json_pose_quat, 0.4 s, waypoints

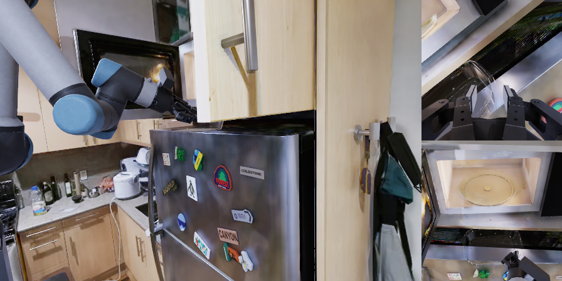R 555 -111 -11, 88 -18 -43, -40 -77 -49, 37. Camera 102 -634 -3, 69 71 -13, 71 -70 -6
{"arm": {"position": [0.555, -0.111, -0.011], "rotation": [0.099, -0.783, 0.321, -0.523], "gripper": 0.037}}

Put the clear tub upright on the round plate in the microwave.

{"arm": {"position": [0.580, -0.115, -0.026], "rotation": [0.097, -0.782, 0.321, -0.526], "gripper": 0.036}}
